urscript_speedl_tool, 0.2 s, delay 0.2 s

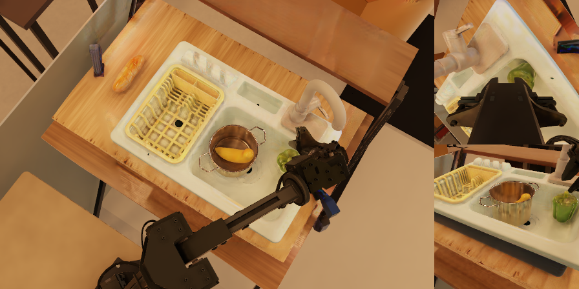R 150 741 221, -15 89 42, 22 45 -87, 23. Camera 854, 0 95 30, 100 0 0

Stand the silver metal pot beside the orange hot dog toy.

speedl(in_tool([-0.097, -0.057, 0.030, -0.53, 0.10, 0.27]), a=5)
rq_move(150)
